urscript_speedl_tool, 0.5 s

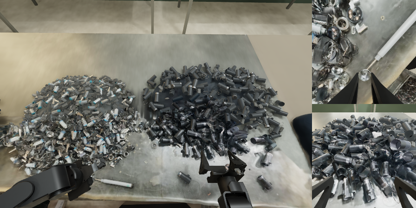R 238 549 80, -1 38 93, 100 0 1, 99. L -229 601 2, 15 99 6, 50 -2 -87, 20. Camera 646, 2 89 46, 100 -2 0

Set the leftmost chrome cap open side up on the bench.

speedl(in_tool([0.000, 0.000, 0.000, 0.00, 0.00, 0.00]), a=5) # right
rq_move(2) # right
speedl(in_tool([0.105, 0.038, 0.018, -0.01, -0.02, 0.16]), a=5) # left
rq_move(233) # left
